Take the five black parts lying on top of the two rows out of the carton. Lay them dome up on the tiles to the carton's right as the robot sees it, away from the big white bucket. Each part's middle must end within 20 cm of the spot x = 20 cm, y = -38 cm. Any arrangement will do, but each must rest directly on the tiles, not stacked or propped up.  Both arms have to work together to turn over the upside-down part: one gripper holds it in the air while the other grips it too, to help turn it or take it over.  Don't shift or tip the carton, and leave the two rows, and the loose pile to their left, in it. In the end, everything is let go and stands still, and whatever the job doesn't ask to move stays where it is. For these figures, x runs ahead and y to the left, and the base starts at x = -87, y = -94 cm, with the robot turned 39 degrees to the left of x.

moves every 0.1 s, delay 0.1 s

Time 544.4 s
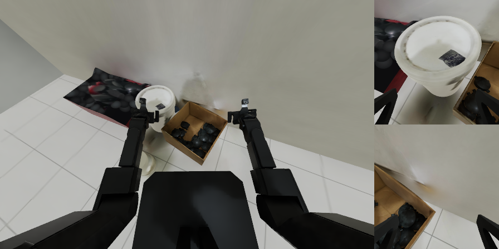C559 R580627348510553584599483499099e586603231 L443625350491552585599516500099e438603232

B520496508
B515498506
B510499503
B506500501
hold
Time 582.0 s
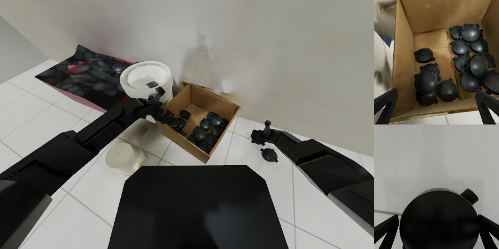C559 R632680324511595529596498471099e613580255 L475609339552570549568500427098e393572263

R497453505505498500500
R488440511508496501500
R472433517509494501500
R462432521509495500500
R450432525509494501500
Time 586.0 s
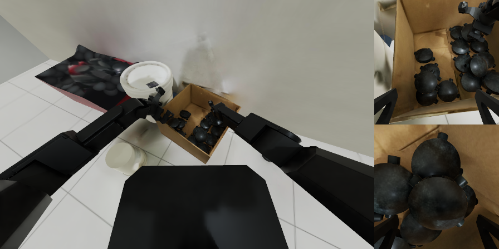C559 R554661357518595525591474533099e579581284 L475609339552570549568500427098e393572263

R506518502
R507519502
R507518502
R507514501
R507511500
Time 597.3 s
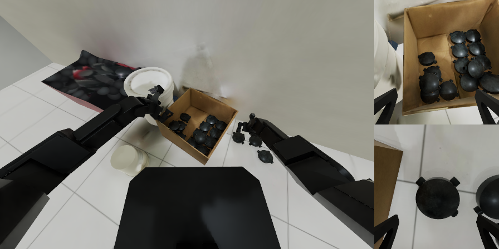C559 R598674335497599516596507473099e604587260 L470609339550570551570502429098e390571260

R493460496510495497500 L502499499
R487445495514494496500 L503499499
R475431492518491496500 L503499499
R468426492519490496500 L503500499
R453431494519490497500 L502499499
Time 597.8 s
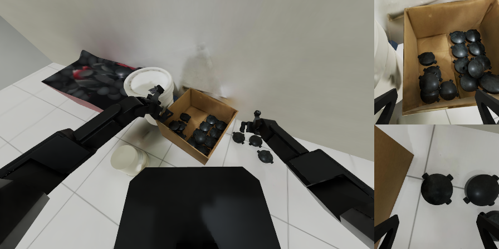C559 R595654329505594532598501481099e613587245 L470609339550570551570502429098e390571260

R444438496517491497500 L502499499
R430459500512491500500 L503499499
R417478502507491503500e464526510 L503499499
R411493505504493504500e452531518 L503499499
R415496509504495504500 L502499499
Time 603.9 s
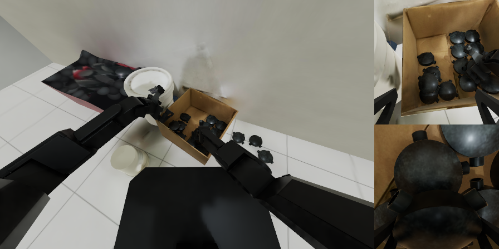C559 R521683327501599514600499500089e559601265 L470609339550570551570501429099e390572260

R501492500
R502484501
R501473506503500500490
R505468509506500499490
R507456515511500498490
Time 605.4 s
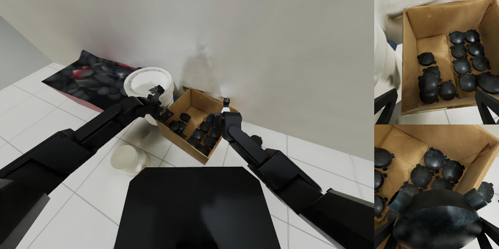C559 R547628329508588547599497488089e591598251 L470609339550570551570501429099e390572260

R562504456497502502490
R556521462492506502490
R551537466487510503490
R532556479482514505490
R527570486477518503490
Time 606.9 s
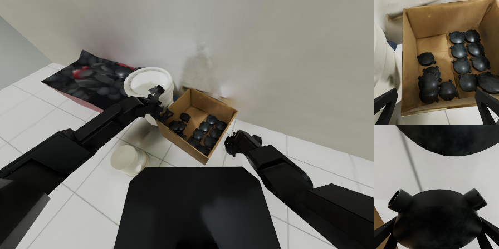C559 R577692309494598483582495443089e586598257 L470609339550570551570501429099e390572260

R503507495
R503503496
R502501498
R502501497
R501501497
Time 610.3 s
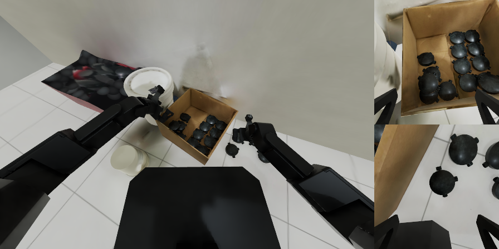C559 R572639309501598517600500492099e611589238 L470609339550570551570501429099e390572260

R438482540500494500500
R434498534497495501500
R439510529495495499500e458499557
R443513529495496498500e458493556
R455519521492505493500
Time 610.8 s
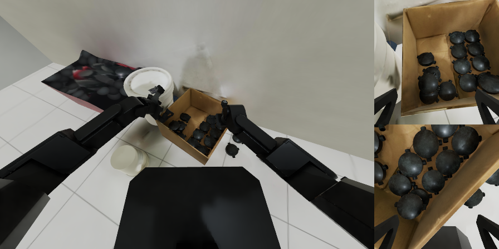C559 R542632327497599516600502503099e595590264 L470609339550570551570501429099e390572260

R462529508488516492500
R468541494485521490500
R480546489484523487500
R485546482484524487500
R485547473484524488500
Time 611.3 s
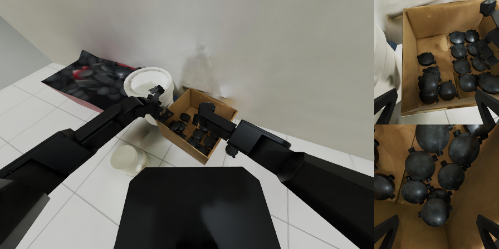C559 R524643330509600499596491475099e572587283 L470609339550570551570501429099e390572260

R490547459486520490500
R494545450488518491500e468511487
R500541450489514494500e481512484
R509534461492510492500
R509524472495508495500
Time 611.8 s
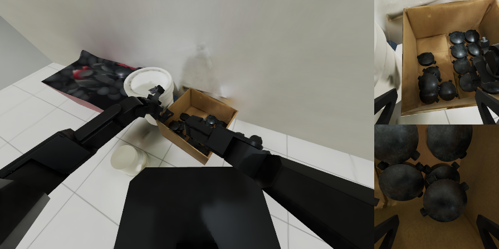C559 R517664313517595474580471447099e551591281 L470609339550570551570501429099e390572260

R504519477495506498500
R504511485496503499500
R504506490497502499500
R504503494
R503503494
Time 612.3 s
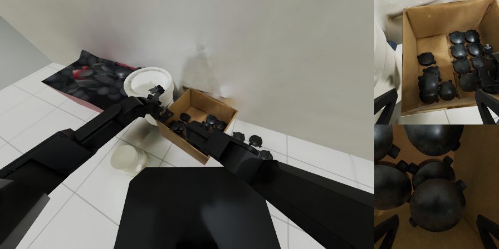C559 R519669308518594469575467443099e549593277 L470609339550570551570501429099e390572260

R503503494
R503503494
R503503494
R503503494
R503503494
R503503494
R503502496
R502501498
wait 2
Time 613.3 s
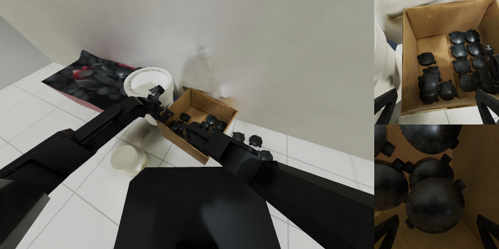C559 R519670306518593468575466443099e549594277 L470609339550570551570501429099e390572260

R500500500499500502500
R500501501497500505500
R500501502496500507500
R503501503496501506500
R506504503498502503500
R506508500499501501500
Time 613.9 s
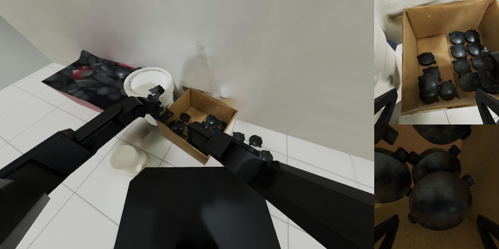C559 R517671305509592463578470445099e550594276 L470609339550570551570501429099e390572260

R504510498
R503512496e499499500
R499512493
R500510495
R498507496
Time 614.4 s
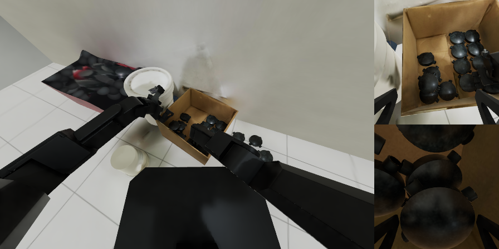C559 R520677304507592462577471444099e550594276 L470609339550570551570501429099e390572260

R498506495
R499503497
R498500499
R497499500
R497499500
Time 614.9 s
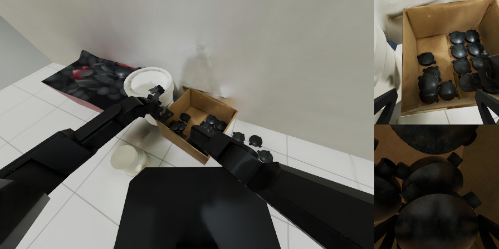C559 R520680303509592462577470444099e549594275 L470609339550570551570501429099e390572260

R497498500
R497498500
R497498501
R497498501
R497498501
R496498501
R497498501
R497498501
R496498501
R497498501501500501460
R497498501501500501460
R497498500501500501460
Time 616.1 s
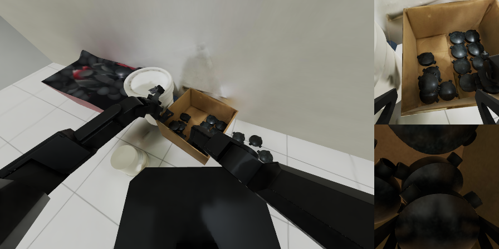C559 R520680303509592462577470444090e549594275 L470609339550570551570501429099e390572260

R497499500500500501460
R497499500500499501460
R498494507
R498488515
R498481522503497501490
R499475531507494501490
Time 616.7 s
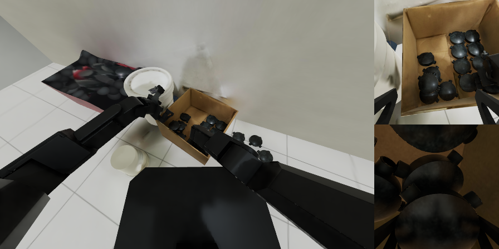C559 R519679304507591460578470444090e550594276 L470609339550570551570501429099e390572260

R501462544514488504490
R506450555519484505490
R511438557524481507490
R509431553525479509490
R515428540525477510490e567477509
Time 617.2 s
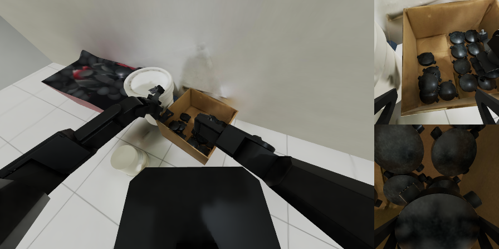C559 R523661321505598482589487457090e565590280 L470609339550570551570501429099e390572260

R522427531525477509490e571473505
R538434515522479506490
R545445499518482505490
R552466480511488502490
R556483464505494499490
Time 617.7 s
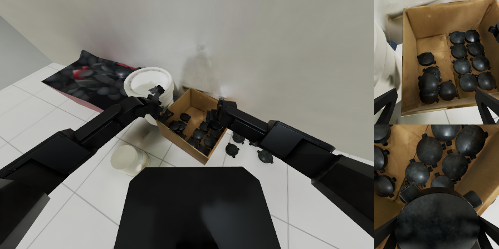C559 R539635331496599514599506486090e595580278 L470609339550570551570501429099e390572260

R557494457502495497490e557478458
R557493459502495498490e554473455
R559498463504494496490
R557508461503495497490
R552524461500498497490
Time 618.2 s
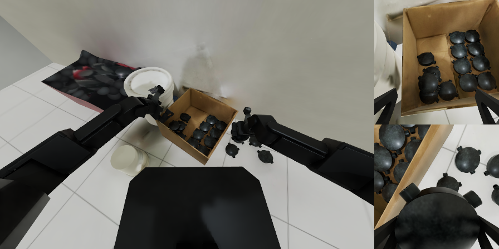C559 R569633314499598520600502494090e623571256 L470609339550570551570501429099e390572260

R551532467499501497490
R544545474499503498490
R544556476498505497490e499509474
R542562477496506496490e492516480
R537565480497506497490
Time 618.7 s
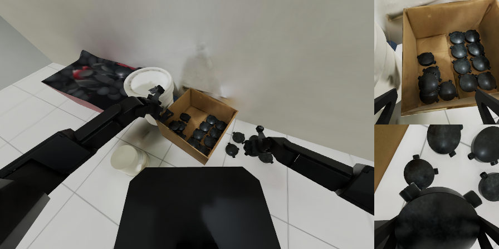C559 R593655297501598519600500494090e631568238 L470609339550570551570501429099e390572260

R526563484498505498490
R526561484497505497490
R516553490497504497490
R508547495497504497490
R501535501
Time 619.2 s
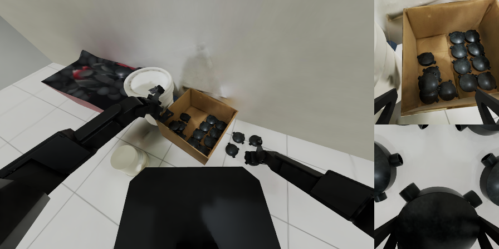C559 R604684290505599516599497487090e623579236 L470609339550570551570501429099e390572260

R500525505
R503516504
R504511502
R499505504
R497501505
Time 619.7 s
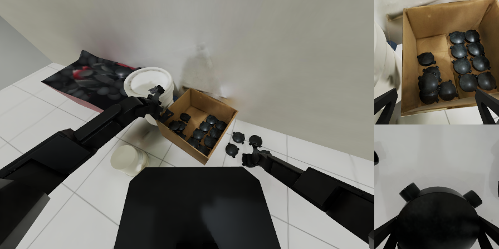C559 R605694290507599515599496485090e616585239 L470609339550570551570501429099e390572260

R496500504
R495500503
R495500503
R495500503
R495500503
R495500503
R495500503
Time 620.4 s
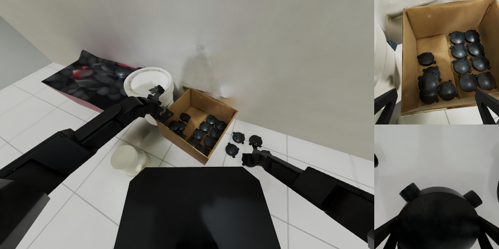C559 R605694291507599515599495485090e616585240 L470609339550570551570501429099e390572260

R496500502
R497500500
R497500500
R497500500
R497500500
R497500500
R497500500
R497500500
R497500500
R497500499
R497500499
R497500499500499501514
R497500499500499501511
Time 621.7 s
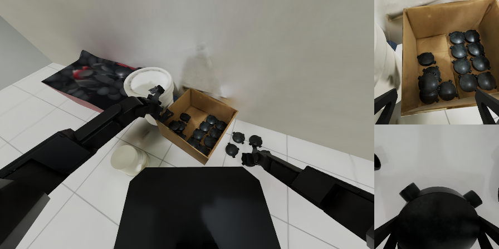C559 R605694291507599515599495486090e616585240 L470609339550570551570501429099e390572260

R498500499500499501511
hold
R505497500
R505497500
R504497500
R507491500
R510484499
R509475500
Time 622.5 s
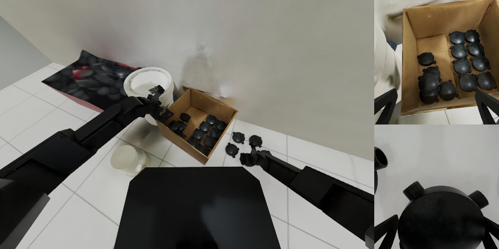C559 R603694292505599516599497487099e616585240 L470609339550570551570501429099e390572260

R509468500
R504457500
R500447504
R503436511509502501500
R506431514516505501500
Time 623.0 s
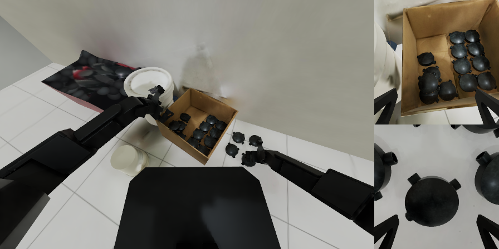C559 R606678291508598516599495486099e625576235 L470609339550570551570501429099e390572260

R504438509516504502500e522471469
R502447508513502502500e516476474
R502461508510502501500
R502470507507501501500
R504481504504501500500
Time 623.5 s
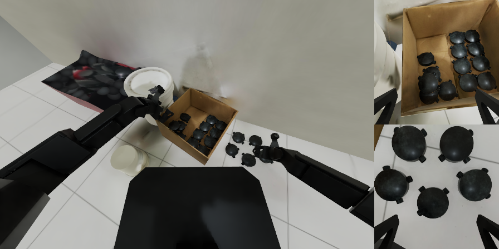C559 R607657295507594535598500479099e633566225 L470609339550570551570501429099e390572260

R504488502
R503492501
R503492501
R503492501
R503492501
R503492501
R504492501
R503494502
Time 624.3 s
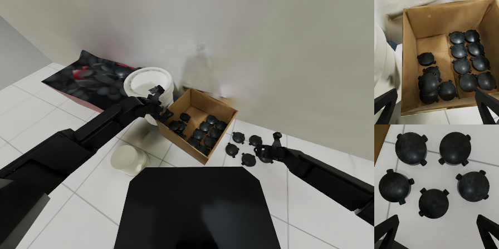C559 R608654295507593536598501478099e634565224 L470609339550570551570501429099e390572260

R503494502
R503495501
R503494501
R503495501
R503494501
R503495501
R503495501
R503495501
R503494501
R503495501
R503495501
R502496501
R502496501
R502496501
R502496501
R502497501
R501498500
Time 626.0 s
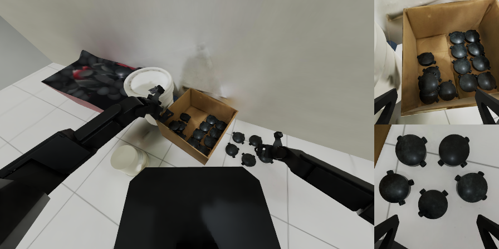C559 R608653295508593537598500478099e634564224 L470609339550570551570501429099e390572260

hold
hold
hold
hold
hold
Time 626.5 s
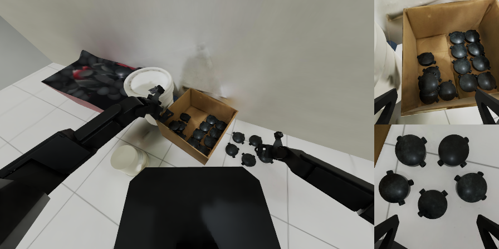C559 R608653295508593537598500478099e634564224 L470609339550570551570501429099e390572260

done
